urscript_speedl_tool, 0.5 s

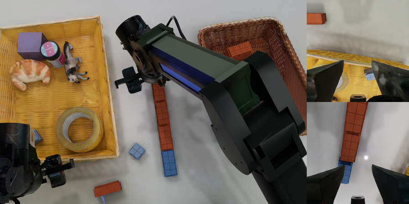R -8 743 254, -4 99 10, -94 -1 -34, 47. L -234 677 17, -2 100 6, -96 0 -27, 46. Camera 802, 0 97 26, 100 0 0

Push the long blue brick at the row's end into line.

speedl(in_tool([-0.053, -0.030, 0.012, 0.02, 0.01, 0.21]), a=5) # right
rq_move(112) # right
speedl(in_tool([0.000, 0.000, 0.000, 0.00, 0.00, 0.00]), a=5) # left
rq_move(114) # left
